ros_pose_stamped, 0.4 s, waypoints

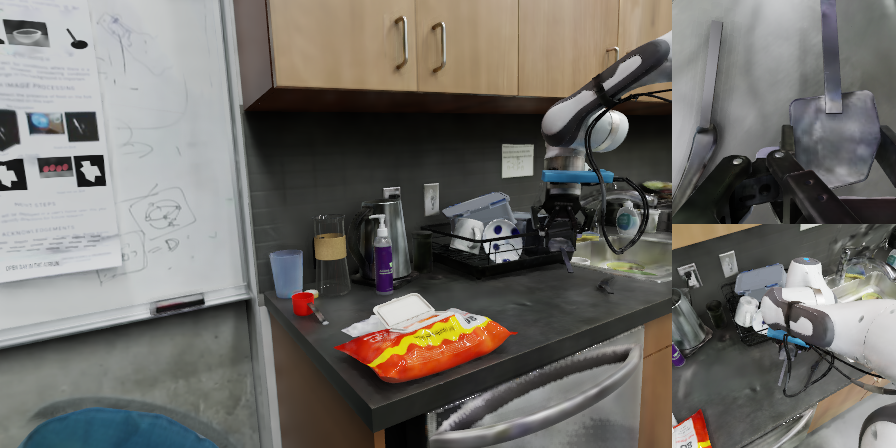R 511 -191 116, -11 20 -97, 68 73 7, 56. Camera -105 669 333, 91 -38 -14, -39 -92 -6
pose: {position: {x: 0.5106, y: -0.1911, z: 0.1164}, orientation: {x: -0.361, y: -0.925, z: -0.074, w: 0.088}}
gripper: {position: 0.0555}

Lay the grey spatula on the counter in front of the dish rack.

pose: {position: {x: 0.5145, y: -0.1819, z: 0.0714}, orientation: {x: -0.408, y: -0.892, z: -0.090, w: 0.174}}
gripper: {position: 0.0160}
